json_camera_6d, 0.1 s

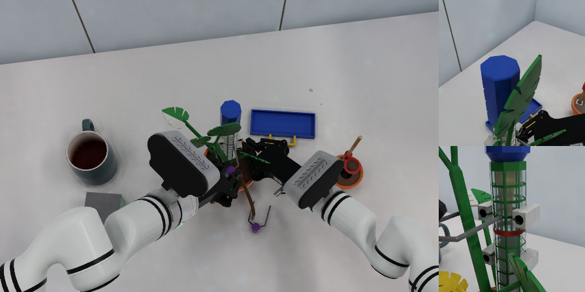R 54 -2 1033, -65 -49 58, 71 -66 24, 5. L 17 41 896, 51 -25 83, 71 66 -24, 15. Camera 1030, 0 -35 -94
{"right": {"position": [0.054, -0.002, 1.033], "rotation": [-0.263, -0.574, -0.776, 0.714, -0.656, 0.243], "gripper": 0.005}, "left": {"position": [0.017, 0.041, 0.896], "rotation": [0.488, -0.707, -0.512, 0.711, 0.662, -0.237], "gripper": 0.015}}

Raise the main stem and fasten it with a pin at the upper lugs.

{"right": {"position": [0.054, -0.002, 1.033], "rotation": [-0.262, -0.574, -0.776, 0.714, -0.656, 0.244], "gripper": 0.000}, "left": {"position": [0.024, 0.039, 0.897], "rotation": [0.489, -0.706, -0.512, 0.710, 0.663, -0.238], "gripper": 0.000}}
